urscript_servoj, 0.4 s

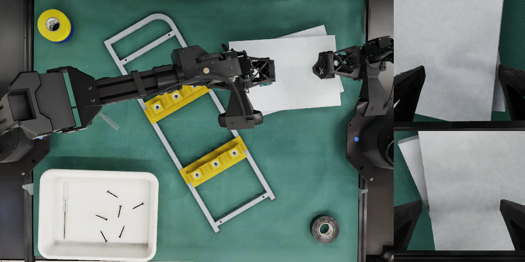R joints -61 -14 58 21 40 -172, 175 -317 55, -2 26 -97, -9 96 26, 70. L joints 15 43 -29 -3 60 100, 150 -106 63, 3 -27 -96, -9 96 -27, 70. Camera 33 20 884, -2 -2 -100, 2 -100 2
servoj([-1.0580, -0.2373, 1.0143, 0.3751, 0.6955, -2.9985]) # right
rq_move(2) # right
servoj([0.2578, 0.7449, -0.4995, -0.0448, 1.0525, 1.7502]) # left
rq_move(0) # left

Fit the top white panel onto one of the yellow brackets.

servoj([-1.0518, -0.2325, 1.0138, 0.3753, 0.6941, -2.9973]) # right
servoj([0.2582, 0.7552, -0.5024, -0.0455, 1.0537, 1.7487]) # left
